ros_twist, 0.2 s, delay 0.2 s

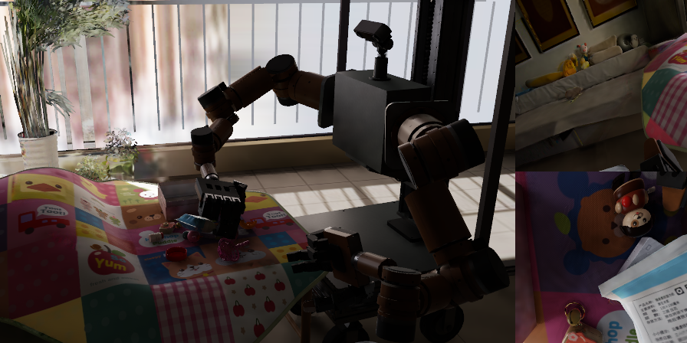R 465 21 23, 2 3 -100, -64 -76 -4, 23, tips -93 -68 154, -106 -122 136, -67 -119 132, -37 -90 43, -19 -109 35. L 429 512 100, 91 2 -40, 16 -94 31, 151, tips -94 46 167, -184 208 114, -159 232 111, -37 91 42, -19 109 34. Camera 942 1615 843, -32 -88 -34, -94 34 0

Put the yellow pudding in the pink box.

right_twist: {linear: {x: 0.002, y: -0.003, z: 0.138}, angular: {x: 0.00, y: -0.02, z: 0.01}}
right_gripper: {position: 0.020}
right_thumb: {thumb_x: 0.000, thumb_y: 0.000, thumb_z: 0.000}
right_index: {index_x: 0.000, index_y: 0.000, index_z: 0.000}
right_middle: {middle_x: 0.000, middle_y: 0.000, middle_z: 0.000}
right_ring: {ring_x: 0.000, ring_y: 0.000, ring_z: 0.000}
right_little: {little_x: 0.000, little_y: 0.000, little_z: 0.000}
left_twist: {linear: {x: 0.000, y: 0.000, z: 0.000}, angular: {x: 0.00, y: 0.00, z: 0.00}}
left_gripper: {position: 0.151}
left_thumb: {thumb_x: 0.000, thumb_y: 0.000, thumb_z: 0.000}
left_index: {index_x: 0.000, index_y: 0.000, index_z: 0.000}
left_middle: {middle_x: 0.000, middle_y: 0.000, middle_z: 0.000}
left_ring: {ring_x: 0.000, ring_y: 0.000, ring_z: 0.000}
left_little: {little_x: 0.000, little_y: 0.000, little_z: 0.000}
